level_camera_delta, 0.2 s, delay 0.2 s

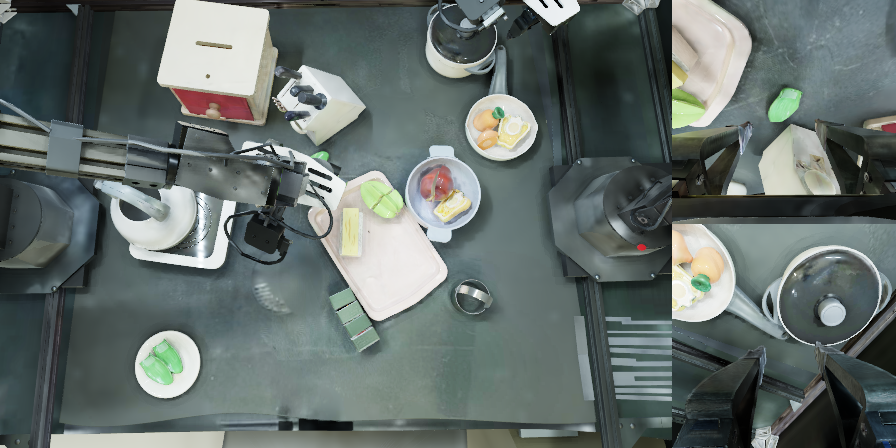R 251 567 424, -1 100 2, -54 -2 84, 37. L -40 653 230, 15 91 38, -92 -1 39, 56. Camera 708, 1 98 20, 100 -1 0

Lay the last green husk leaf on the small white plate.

R500500500500500500501 L503507504499500499501
